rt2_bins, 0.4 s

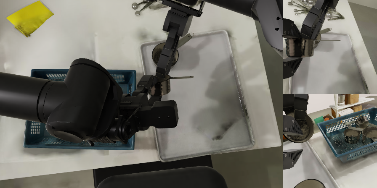R 364 -65 142, -71 35 -61, 48 -39 -79, 32. L 311 -34 172, 49 -39 -78, -85 -5 -52, 42. Camera 163 -6 862, 20 1 -98, -12 -99 -4

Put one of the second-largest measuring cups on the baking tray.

0 122 131 123 128 128 128 180 128 128 128 128 128 128 255
